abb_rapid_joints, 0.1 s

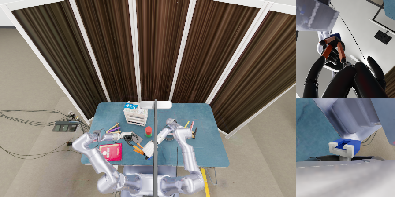R joints 105 -77 -25 -66 49 -96 197, 190 29 253, -22 5 -97, -81 55 21, 17, tips -12 98 109, -31 110 139, -31 74 86, -43 74 67, -58 71 57. L joints -60 -56 13 -84 129 53 246, 293 143 222, -52 -86 5, 74 -48 -47, 76, tips 26 81 134, 44 142 146, 34 77 77, 47 83 63, 62 81 51. Camera -63 18 1289, 62 2 -79, 3 -100 0
T_ROB_R: MoveAbsJ [104.7,-77.0,-24.8,-66.0,48.6,-95.9,197.3], vmax, fine, tool0;
T_ROB_R: g_MoveTo 17.3;
T_ROB_R: Set_thumb [-12.3,98.3,109.3];
T_ROB_R: Set_index [-31.0,110.2,139.2];
T_ROB_R: Set_middle [-31.1,74.1,86.0];
T_ROB_R: Set_ring [-42.6,74.4,67.1];
T_ROB_R: Set_little [-58.5,71.3,57.2];
T_ROB_L: MoveAbsJ [-59.8,-55.8,13.0,-84.4,129.2,52.9,246.2], vmax, fine, tool0;
T_ROB_L: g_MoveTo 75.7;
T_ROB_L: Set_thumb [26.1,81.1,133.7];
T_ROB_L: Set_index [44.0,141.8,145.5];
T_ROB_L: Set_middle [33.7,76.9,77.0];
T_ROB_L: Set_ring [46.7,83.4,62.7];
T_ROB_L: Set_little [61.5,80.9,51.3];

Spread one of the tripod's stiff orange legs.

T_ROB_R: MoveAbsJ [104.6,-77.0,-24.6,-66.0,48.8,-96.0,197.4], vmax, fine, tool0;
T_ROB_R: g_MoveTo 0.0;
T_ROB_R: Set_thumb [-12.3,98.3,109.4];
T_ROB_R: Set_index [-30.9,109.8,139.0];
T_ROB_L: MoveAbsJ [-59.7,-56.2,12.3,-85.7,128.3,51.8,247.5], vmax, fine, tool0;
T_ROB_L: g_MoveTo 72.9;
T_ROB_L: Set_thumb [26.3,80.3,134.3];
